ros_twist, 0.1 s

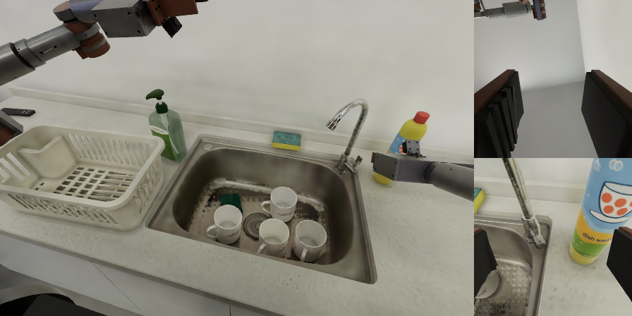R 649 -252 149, 84 11 -53, 13 -99 0, 71. L 555 199 480, -8 -99 11, 97 -6 25, 34. Base. Head 15 42. Camera 148 22 536, 71 19 -68, 25 -97 0

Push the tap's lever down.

right_twist: {linear: {x: 0.049, y: 0.033, z: -0.013}, angular: {x: 0.03, y: -0.04, z: 0.00}}
right_gripper: {position: 0.072}
left_twist: {linear: {x: 0.000, y: 0.000, z: 0.000}, angular: {x: 0.00, y: 0.00, z: 0.00}}
left_gripper: {position: 0.034}
cmd_vel: {linear: {x: 0.000, y: 0.000}, angular: {z: 0.00}}
head: {pan: 0.00, tilt: 0.00}
